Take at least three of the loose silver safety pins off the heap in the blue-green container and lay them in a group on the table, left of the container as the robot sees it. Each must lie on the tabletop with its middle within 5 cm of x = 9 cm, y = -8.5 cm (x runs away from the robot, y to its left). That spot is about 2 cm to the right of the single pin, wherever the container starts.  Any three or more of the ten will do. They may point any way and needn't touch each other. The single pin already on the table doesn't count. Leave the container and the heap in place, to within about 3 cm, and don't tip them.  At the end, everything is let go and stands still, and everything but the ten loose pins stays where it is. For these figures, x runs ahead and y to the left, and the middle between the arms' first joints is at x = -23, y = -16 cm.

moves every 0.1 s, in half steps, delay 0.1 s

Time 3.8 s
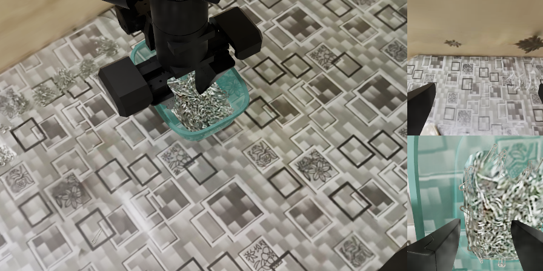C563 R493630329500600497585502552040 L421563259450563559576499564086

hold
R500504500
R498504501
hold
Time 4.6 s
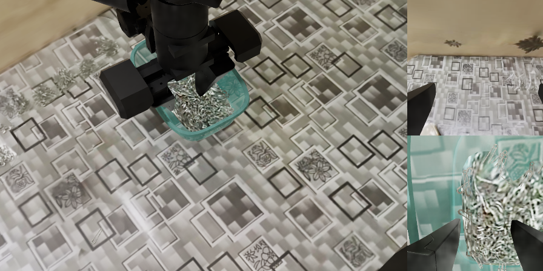C563 R493631329500600497585502552040 L421563259450563559576499564086

R500504500
R499502498
R498504501
R498504501
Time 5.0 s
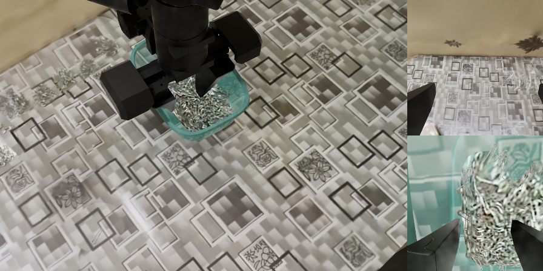C563 R493632329500600497585502552041 L421563259450563559576499564086

R500500500
R500500500
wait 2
R500500500500500500496
hold
R500500497500500500491
hold
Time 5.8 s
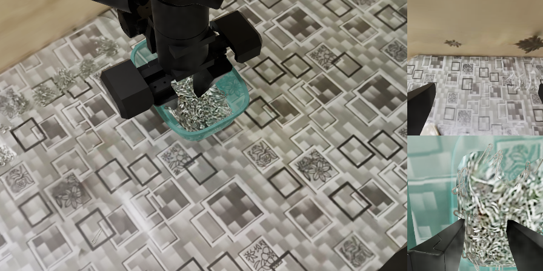C563 R493632329499600497585502552034 L421563259450563559576499564086

R502500499499500498491
hold
hold
hold
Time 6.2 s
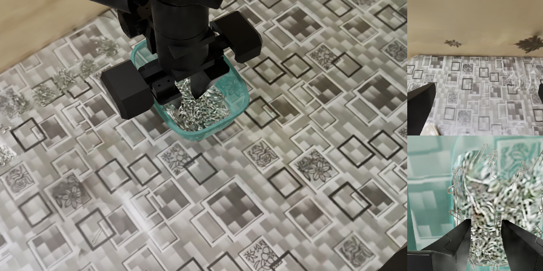C563 R493632329500600497585501552024 L421563259450563559576499564086

R500496500
R500494500
R498490501
R500486500
